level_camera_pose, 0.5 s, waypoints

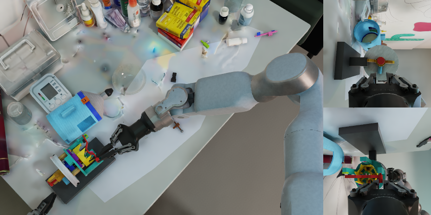R -182 1143 269, -81 25 -53, 54 -3 -84, 10. L -316 1158 159, 52 2 85, 1 -100 2, 25. Camera 1280, 0 94 35, 100 0 0
R455786317419525447554497416010 L421790290552502585501400502025

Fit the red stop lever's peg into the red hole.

R454787318428526435567497425000 L421790290552502585501400502026
